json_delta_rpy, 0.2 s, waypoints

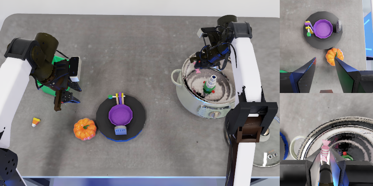R 489 -243 147, 17 34 -93, 33 -91 -27, 16. L 335 167 209, 0 -42 -91, -100 0 0, 37. Camera -39 -15 904, 48 -2 -88, -1 -100 1

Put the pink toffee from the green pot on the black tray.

{"right": {"position": {"x": -9.7, "y": 13.2, "z": 22.3}, "rotation": {"roll": 0.7, "pitch": 0.0, "yaw": -1.2}, "grip": 0.00}, "left": {"position": {"x": -0.1, "y": 0.0, "z": 0.0}, "grip": 0.43}}
